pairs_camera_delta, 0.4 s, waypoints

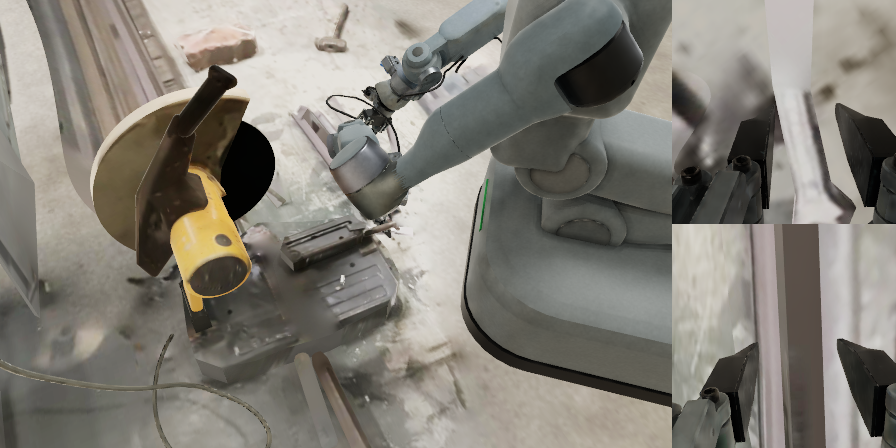R 58 -230 1508, -51 55 66, 78 -3 62, 44. L 139 15 1401, 33 66 67, -16 74 -66, 32. Camera 1096, 0 -65 -76

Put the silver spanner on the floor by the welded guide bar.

R: position x=+0 y=+0 z=+0 grip=+1 | L: position x=-7 y=-22 z=-31 rotation rx=-1.5 ry=-0.7 rz=+0.6 grip=-32
